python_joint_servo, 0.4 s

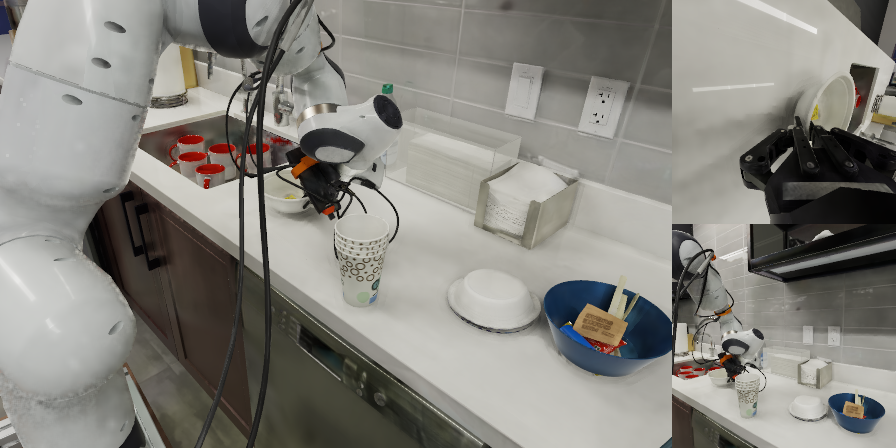R joints 11 28 14 -112 54 139 -25, 546 369 33, -7 65 -75, -8 75 66, 12. Camera 13 -455 539, 52 69 -50, 80 -60 0
arm.servo_j([0.196, 0.492, 0.246, -1.960, 0.948, 2.421, -0.431])
arm.gripper.move(0.012)

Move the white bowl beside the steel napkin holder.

arm.servo_j([0.196, 0.426, 0.237, -1.973, 0.922, 2.380, -0.382])
